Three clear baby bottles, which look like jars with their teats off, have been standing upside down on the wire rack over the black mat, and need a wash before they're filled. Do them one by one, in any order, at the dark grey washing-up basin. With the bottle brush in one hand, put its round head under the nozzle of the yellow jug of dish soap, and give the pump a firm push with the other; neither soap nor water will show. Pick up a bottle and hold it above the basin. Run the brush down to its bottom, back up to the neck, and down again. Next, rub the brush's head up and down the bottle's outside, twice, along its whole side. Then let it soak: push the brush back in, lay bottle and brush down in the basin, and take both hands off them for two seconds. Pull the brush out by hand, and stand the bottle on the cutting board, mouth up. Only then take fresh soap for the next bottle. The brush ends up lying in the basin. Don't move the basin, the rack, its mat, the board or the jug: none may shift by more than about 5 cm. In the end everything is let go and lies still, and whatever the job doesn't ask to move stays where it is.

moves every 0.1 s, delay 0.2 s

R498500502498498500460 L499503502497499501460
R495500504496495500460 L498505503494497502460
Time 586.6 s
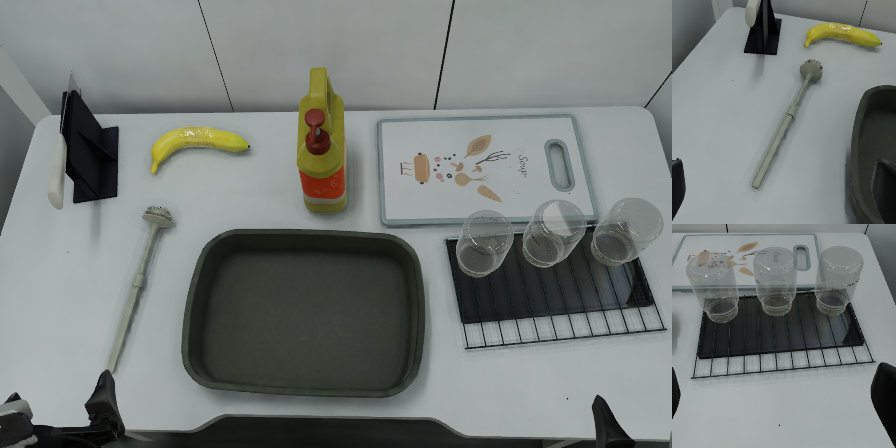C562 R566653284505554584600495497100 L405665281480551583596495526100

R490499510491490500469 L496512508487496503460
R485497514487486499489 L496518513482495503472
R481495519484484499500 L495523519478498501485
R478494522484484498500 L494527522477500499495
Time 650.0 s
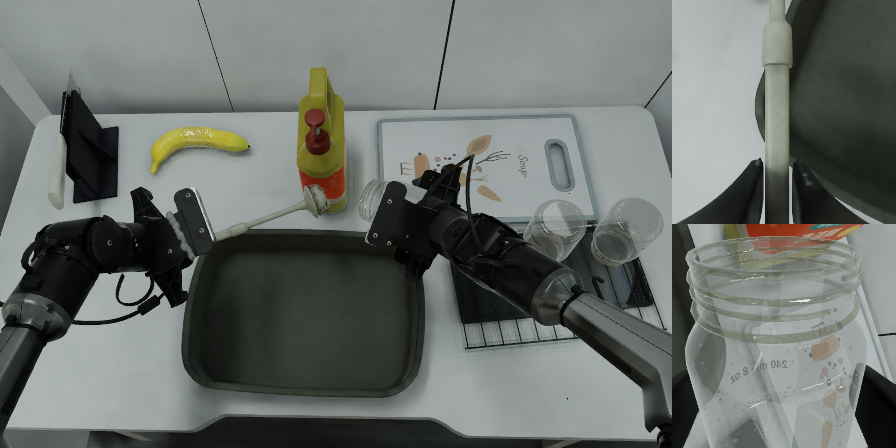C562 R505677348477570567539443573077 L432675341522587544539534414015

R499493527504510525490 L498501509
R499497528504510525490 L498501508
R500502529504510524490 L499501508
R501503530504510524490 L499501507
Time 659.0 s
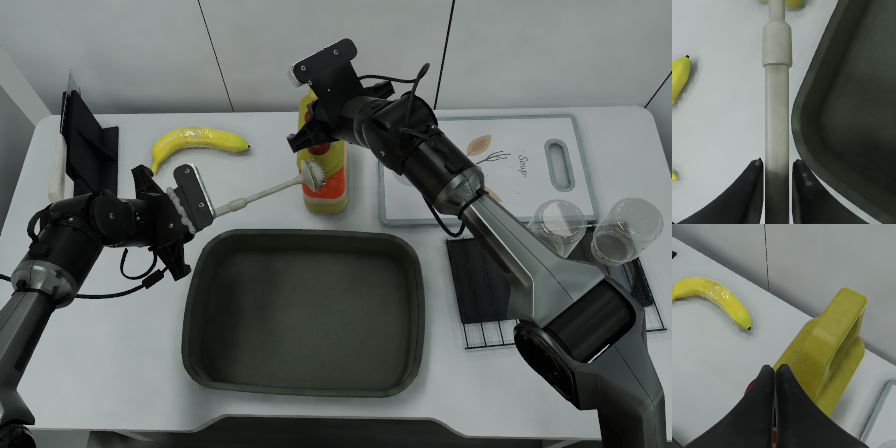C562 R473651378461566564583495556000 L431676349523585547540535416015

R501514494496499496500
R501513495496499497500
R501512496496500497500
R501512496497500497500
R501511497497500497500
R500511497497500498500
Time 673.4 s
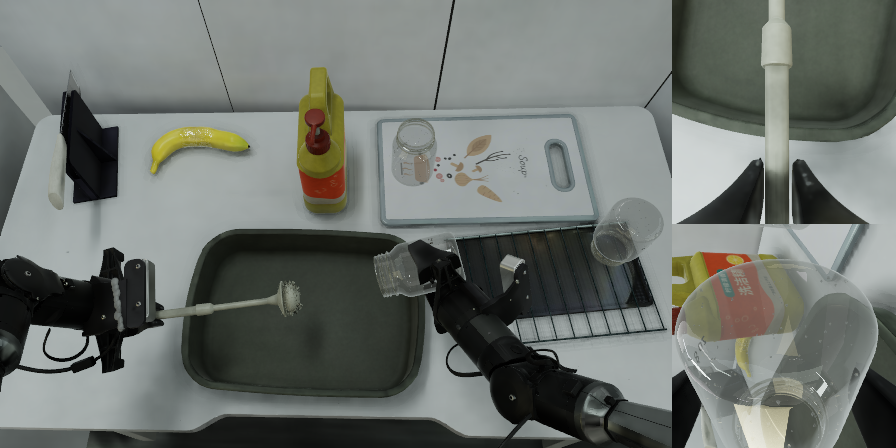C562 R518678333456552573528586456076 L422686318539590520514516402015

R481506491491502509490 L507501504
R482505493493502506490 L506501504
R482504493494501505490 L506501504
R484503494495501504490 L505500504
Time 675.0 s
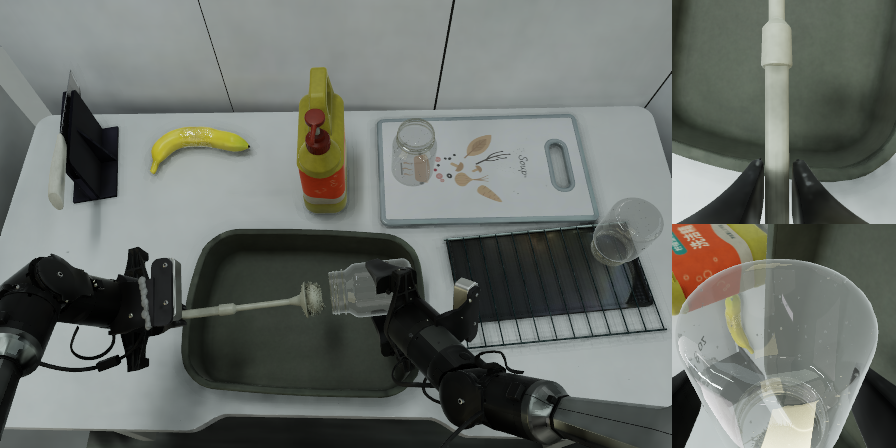C562 R505684328450556566511580441076 L429687319539590520514515402015

R499498500
hold
hold
hold
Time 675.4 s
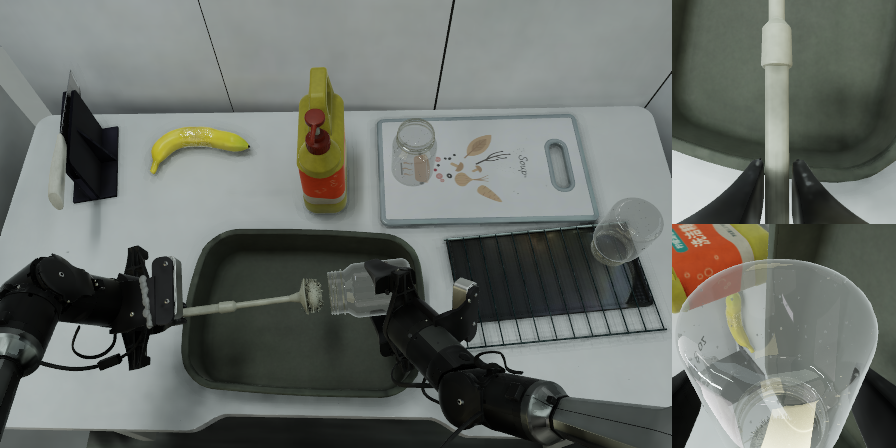C562 R504683328450556566511580441076 L428687320538590521515516403015

hold
L502499501500500501490
L505498502
L505498502500500502490
L504497503
L504496504500501503490
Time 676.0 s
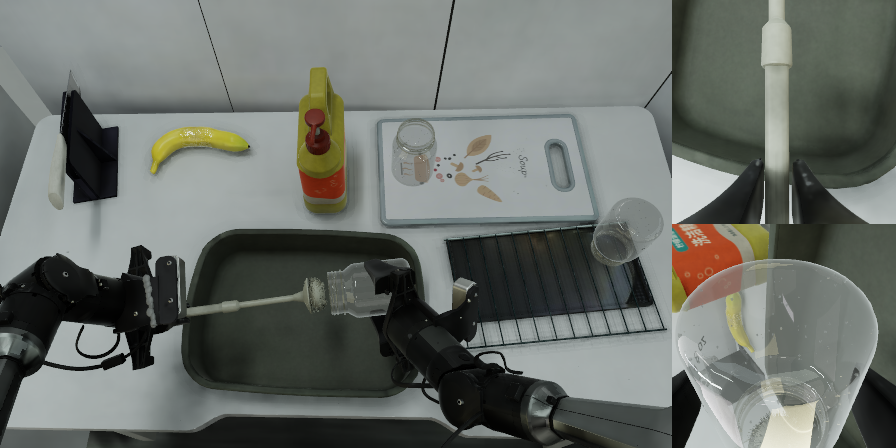C562 R504683328450556566511580441076 L430687320538590520515516402015

L503495505501501503490
L501495505
L499497505
L498497505
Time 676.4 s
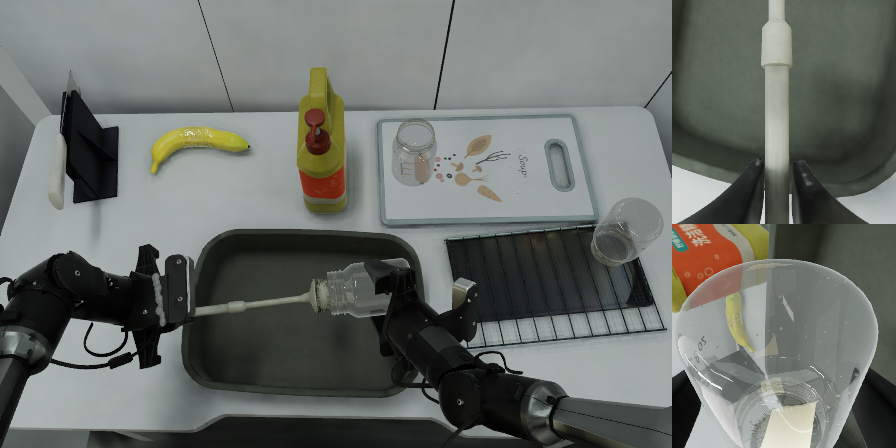C562 R504683328450556566511580441076 L432687320537591519515515402015

L498497504
L498497504
L498497504
L498497503
L498499502
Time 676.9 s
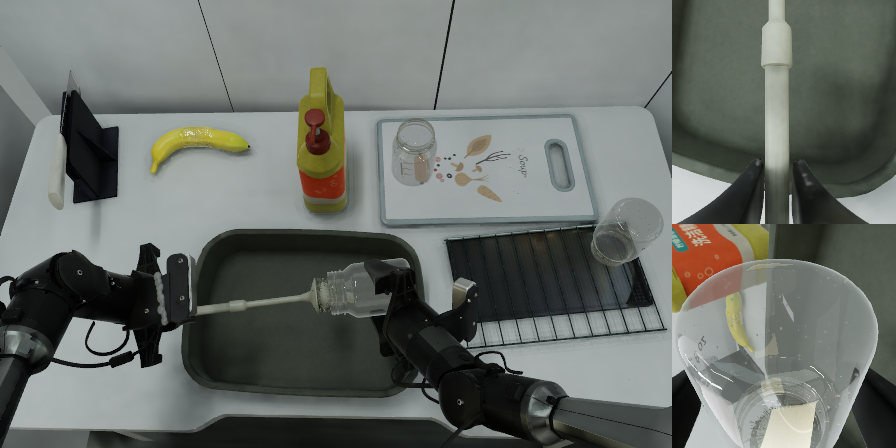C562 R504683328450556566511580441076 L432686320536591520514516402015

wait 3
L502500502
L505499504
L508500504
L510501502
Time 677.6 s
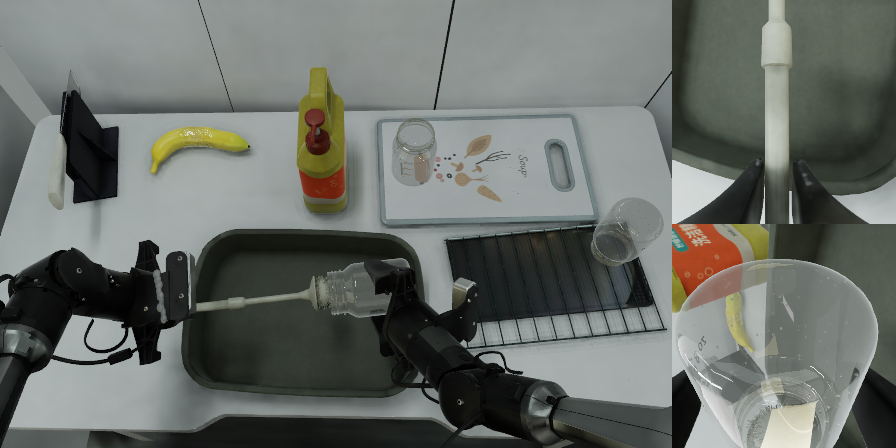C562 R504683328450556566511580441076 L432685321535591521514517402015

L507502501
L507503500
L508503499
L508503499
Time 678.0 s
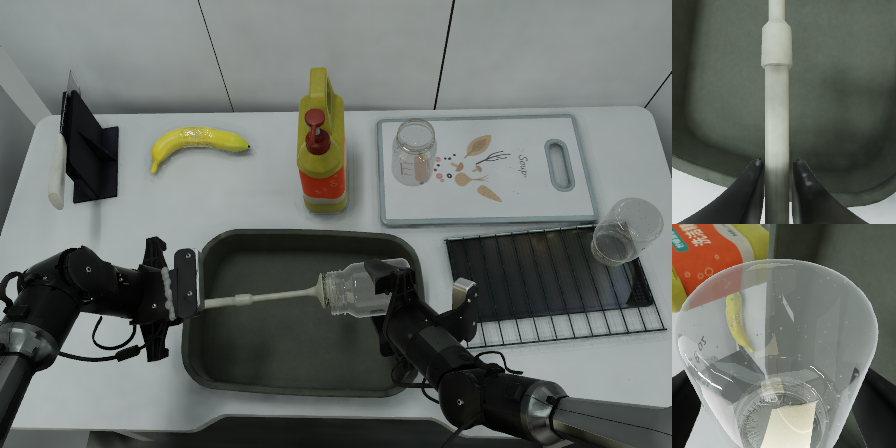C562 R504683328450556566511580441076 L435685322535591522514518403015

L507503499
L507503499
L505503499
L503503499
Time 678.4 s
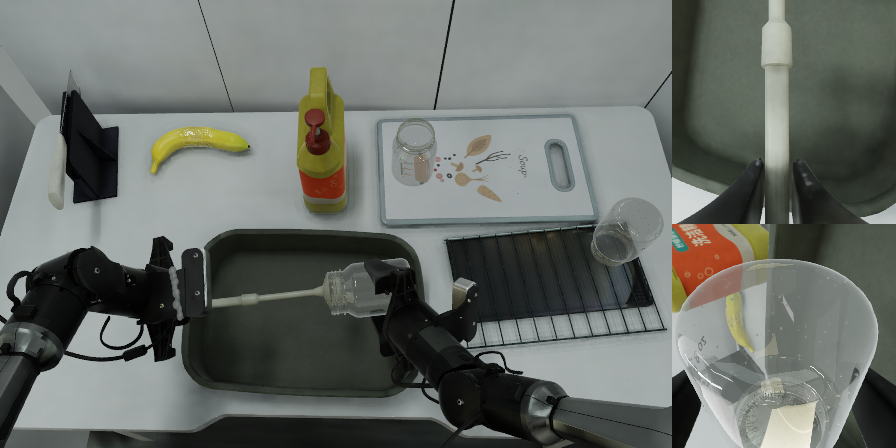C562 R504683328450556566511580441076 L437685322535591522514518403015

L501503499
L501503499
L500503498
L500503499
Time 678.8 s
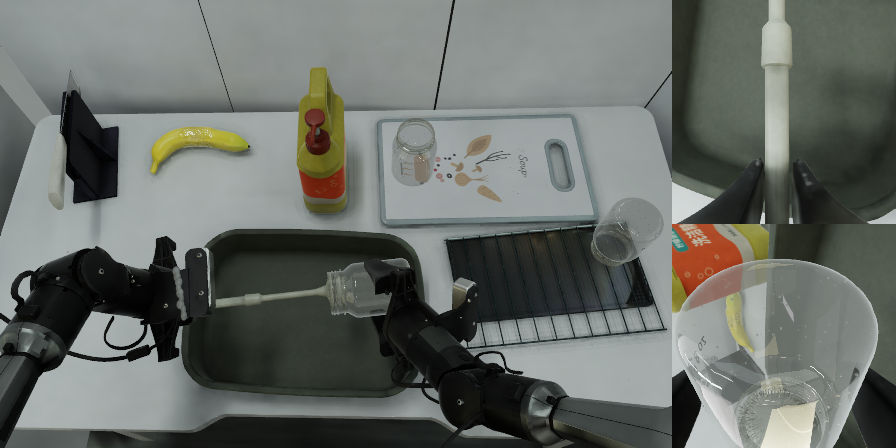C562 R504683328450556566511580441076 L438685322535591522514518403015

L500502499
L500502499
hold
hold
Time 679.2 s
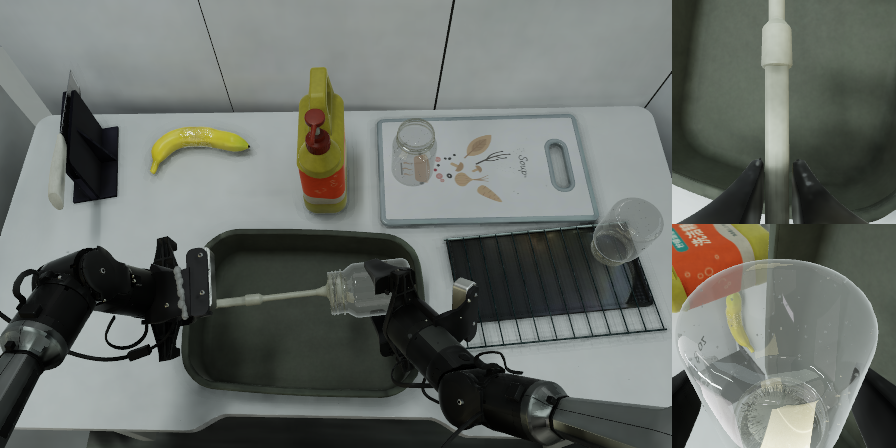C562 R504683328450556566511580441076 L438685322535591521514517403015

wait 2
L505500499
L510500500
L522500502
L530500504
L536499506
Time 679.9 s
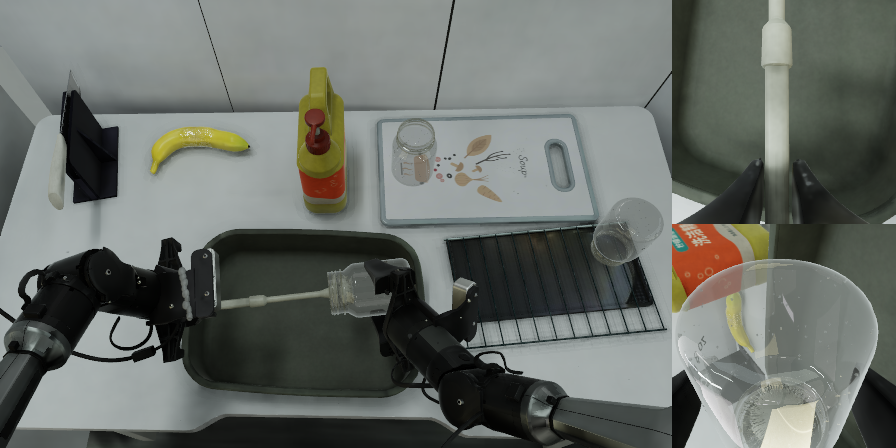C562 R504683328450556566511580441076 L441686321535591520513517402015

L539497509
L539496510
L539496510
L531495509
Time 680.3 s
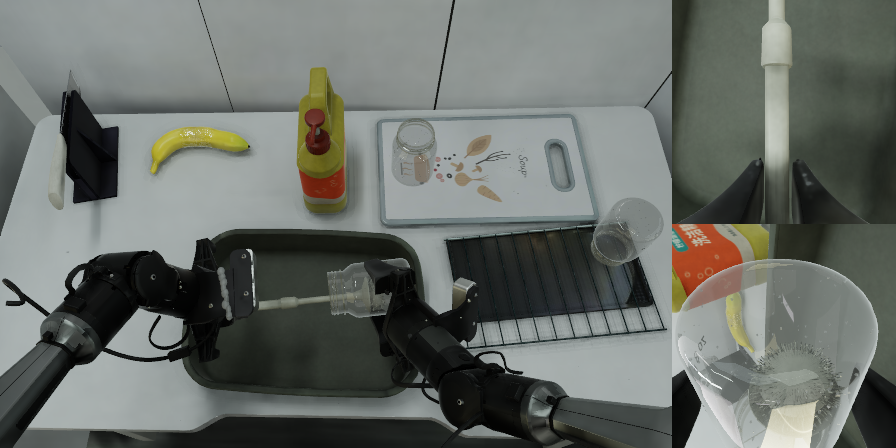C562 R504683328450556566511580441076 L453687322535592519513515402015

L524495508502499498490
L507495506
L496495505
L482494503
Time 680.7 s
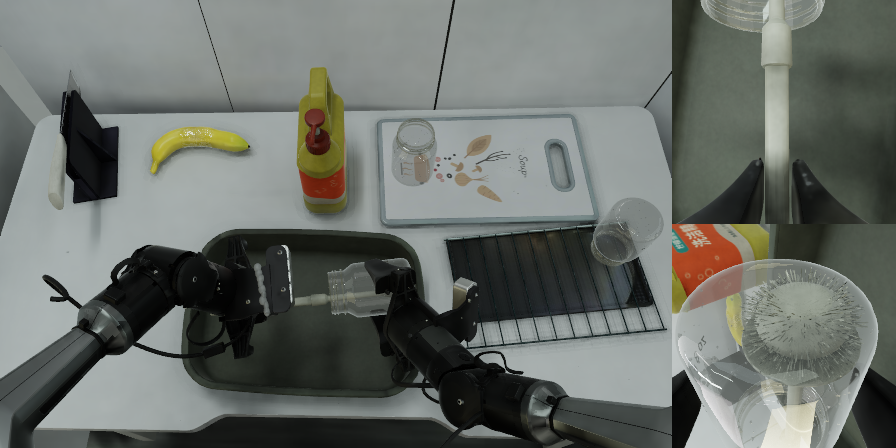C562 R505683328451556567511580441076 L460687323534592519513515402015

L470494500
L461495496
L458496493501501500490
L459496491
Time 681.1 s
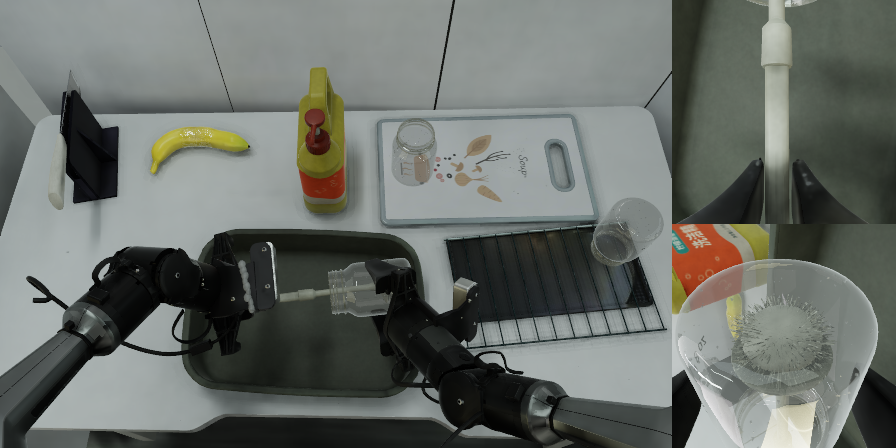C562 R505683328451556567511580441076 L452687324535591522515517403015

L460496491
L468496492
L476496494
L494496496
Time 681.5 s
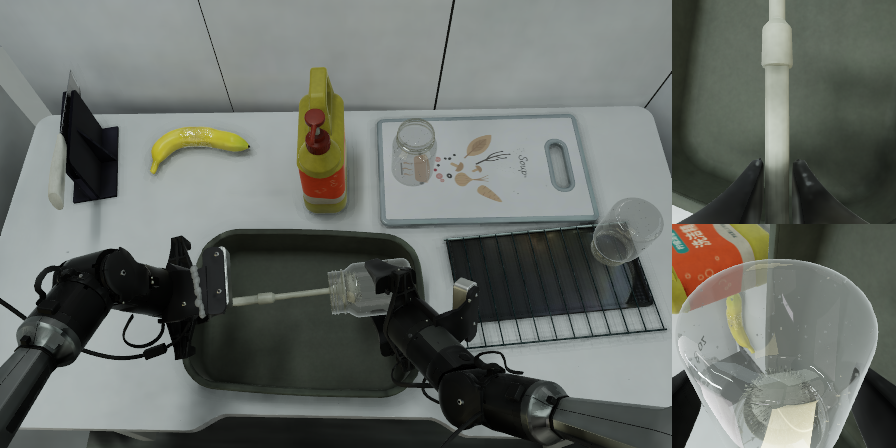C562 R504683328451556567511580441076 L439687322534591522514518403015

L507496498
L523496500
L534496502
L540496506
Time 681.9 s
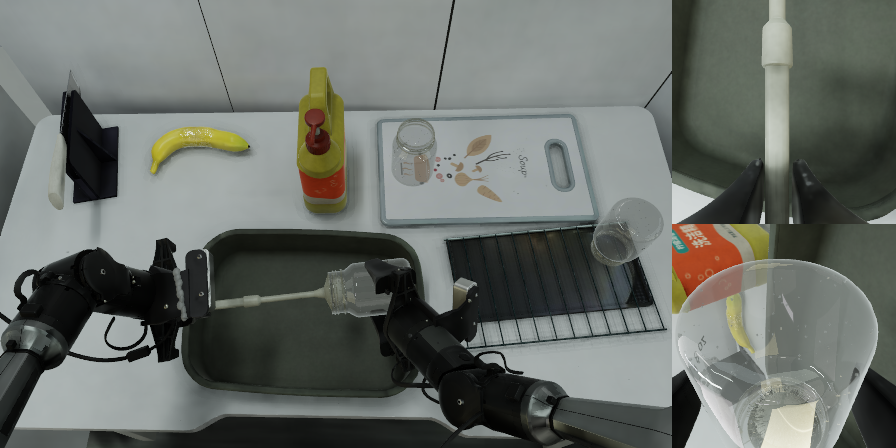C562 R504683328451556567511580441076 L439687321535591520513516402015

L541496509
L542496510
L542496510
L534496510
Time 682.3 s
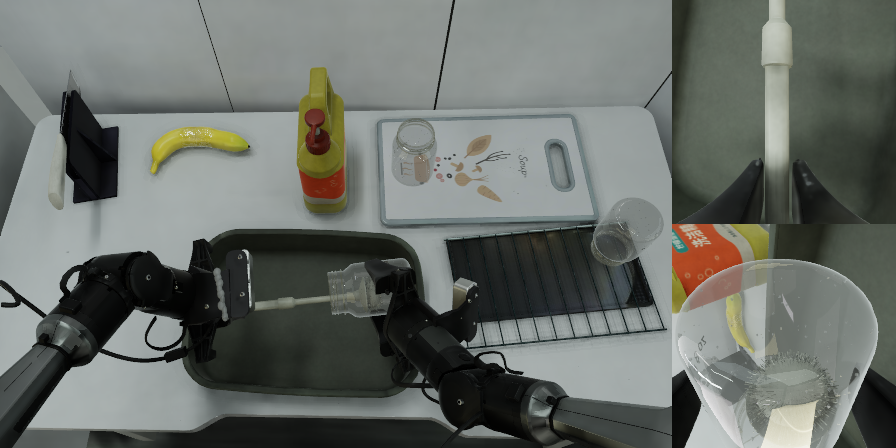C562 R504683328450556566511580441076 L452687322535592519513516402015

L525495509
L508495507
L495495505
L481494503
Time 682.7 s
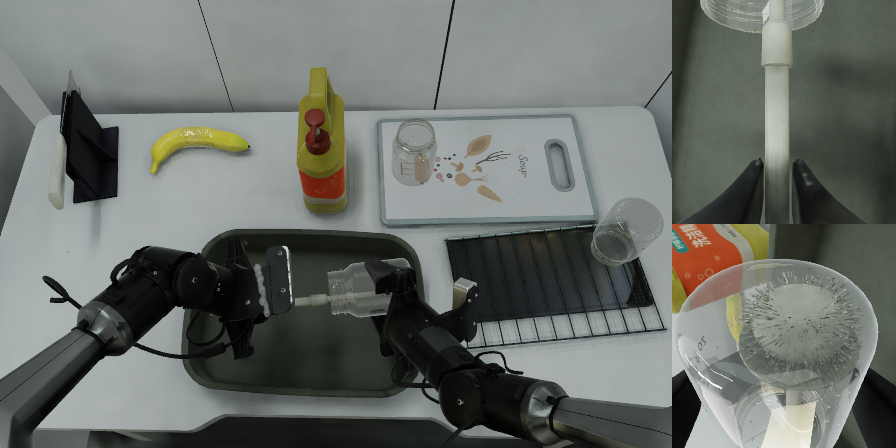C562 R505683328451556567511580441076 L460687323534592519513516402015

L469494500
L460495496
L458496492
L459496491
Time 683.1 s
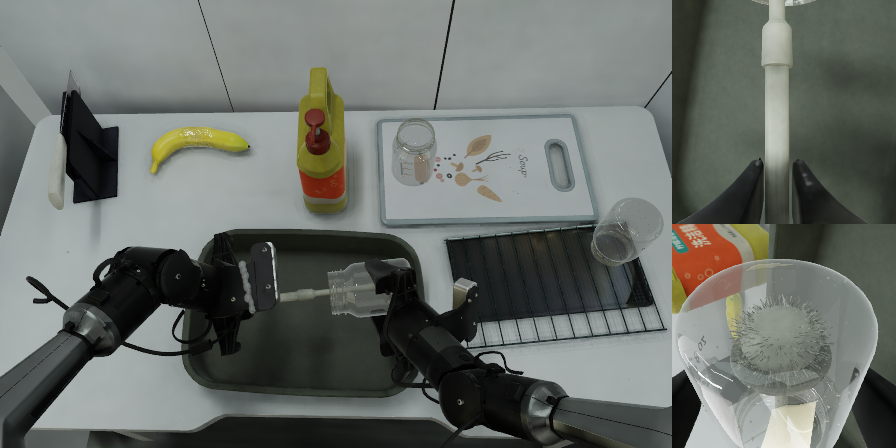C562 R504683328450556566511580441076 L454687324534591522515518403015

L463496491
L473495493
L477496494
L481496494
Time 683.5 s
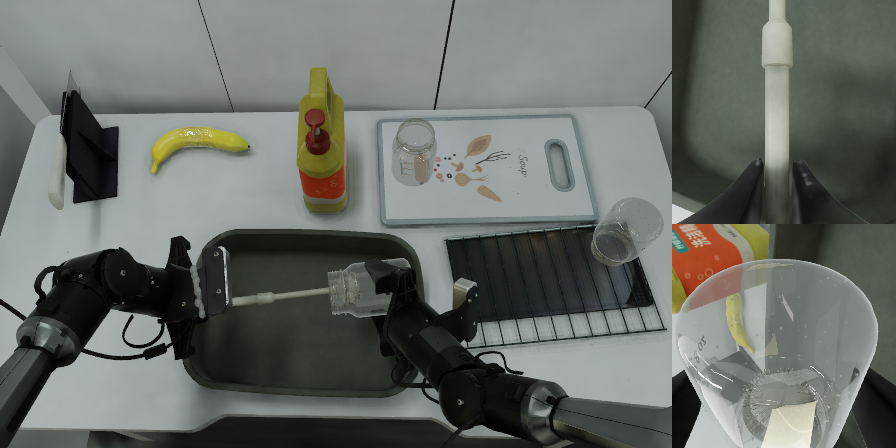C562 R504683328450556566511580441076 L440687323534591522515518403015

L483496494
L486496495
L489496495
L493497496
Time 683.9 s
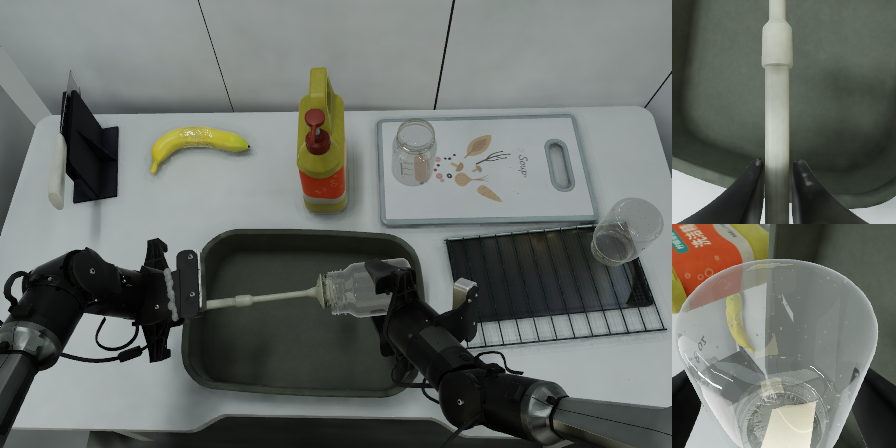C562 R504683328450556566511580441076 L433686322534591522514518403015

L494497495
L494497495
L493496495
L494496495
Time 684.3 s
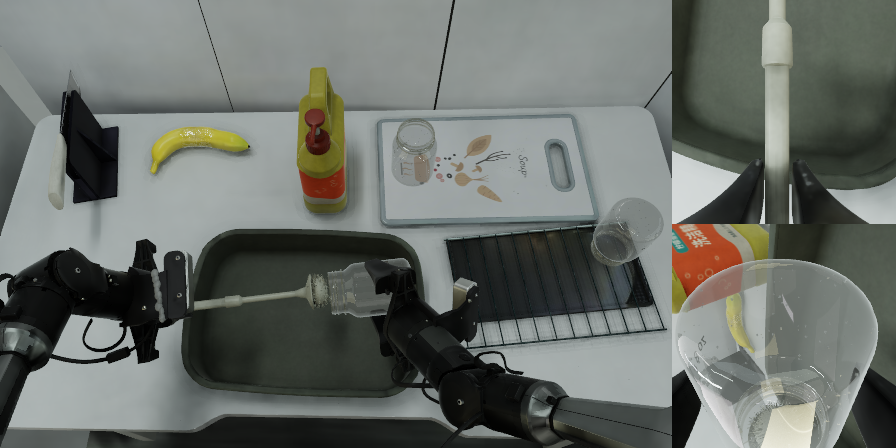C562 R504683328450556566511580441076 L429686322534591522515518403015

L497496496
L500496497
L501496497
L502496497
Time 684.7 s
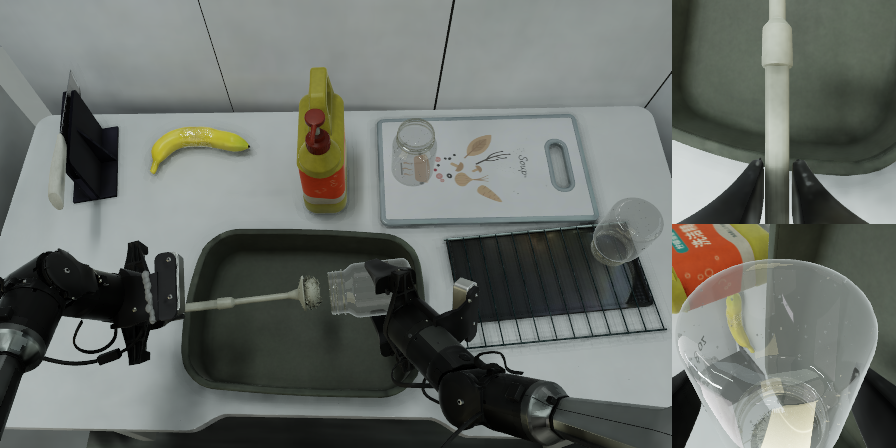C562 R504683328450556566511580441076 L428686321534591522514518403015

L502496497
L502497498
L501498499
hold
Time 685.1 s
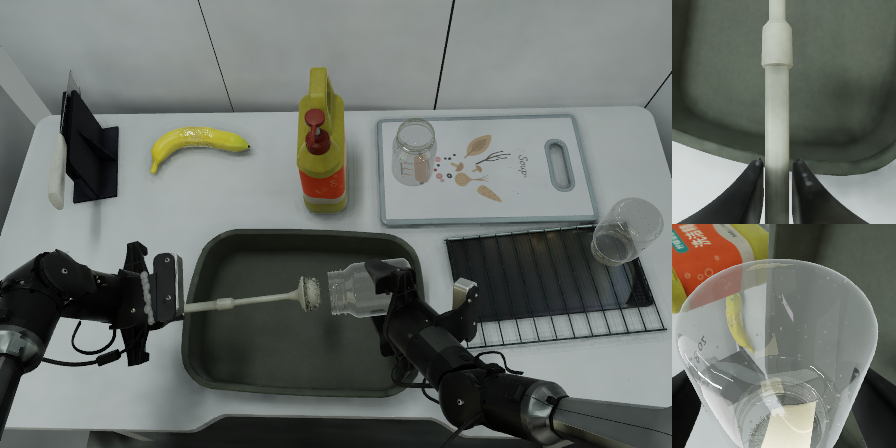C562 R504683328450556566511580441076 L428686321535591521514517403015

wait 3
L499499505
L498499510
L495497523
L493497533
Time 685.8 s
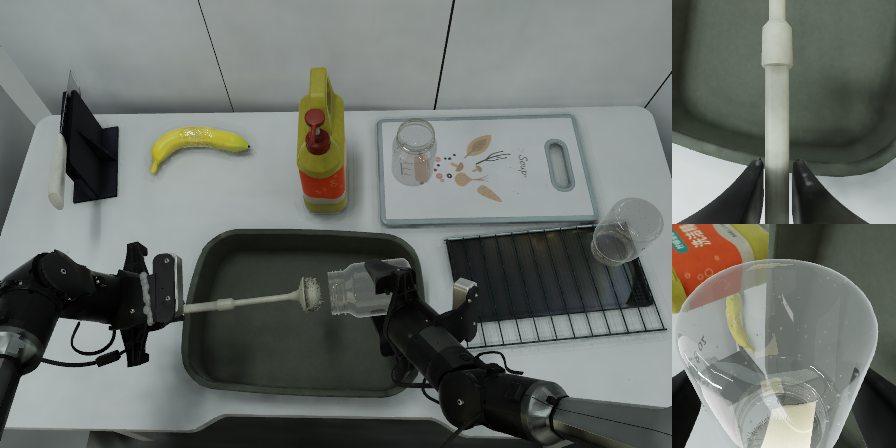C562 R504683328450556566511580441076 L428685321536591522514518403015

L494497539
L497498540
L511499532
L525500523
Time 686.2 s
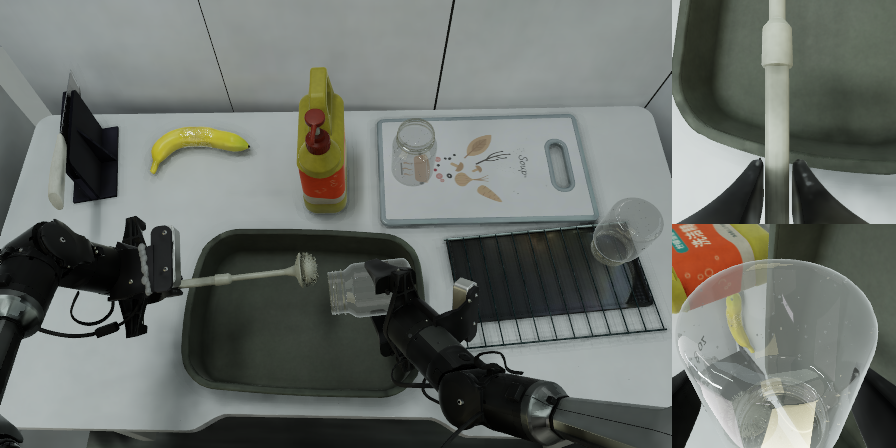C562 R504683328450556566511580441076 L426684332536591522514518403015

L531501513
L529502508
L518503502
L510504497
